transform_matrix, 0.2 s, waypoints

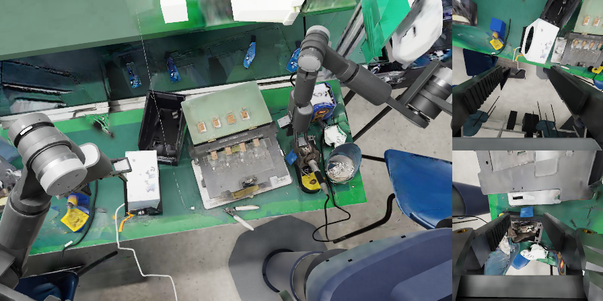R 405 -81 125, -28 8 -96, 95 -14 -29, 54. L 416 415 403, -4 1 -100, -1 -100 -1, 74. Camera 183 230 1226, 24 -10 -97, -38 -92 0
right matrix: 0.153 0.946 -0.284 0.405 0.987 -0.135 0.081 -0.081 0.038 -0.293 -0.955 0.125; gripper: 0.054
left matrix: 0.999 -0.006 -0.040 0.416 -0.006 -1.000 0.011 0.415 -0.040 -0.011 -0.999 0.403; gripper: 0.074

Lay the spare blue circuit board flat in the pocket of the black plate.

right matrix: 0.149 0.952 -0.267 0.405 0.988 -0.132 0.080 -0.081 0.041 -0.276 -0.960 0.123; gripper: 0.053
left matrix: 0.999 -0.007 -0.041 0.415 -0.006 -1.000 0.011 0.413 -0.041 -0.010 -0.999 0.401
